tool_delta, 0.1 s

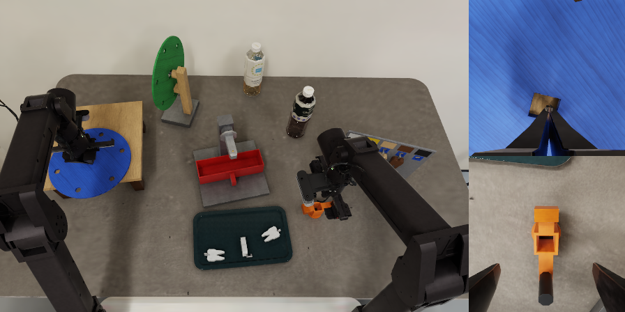R 246 770 312, 0 100 -1, -17 0 99, 79. L -383 749 408, -1 100 5, 99 0 13, 0. Camera 873, 1 87 50, 100 -1 0

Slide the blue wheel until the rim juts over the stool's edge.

R500500500500500500501 L492499504500497500500
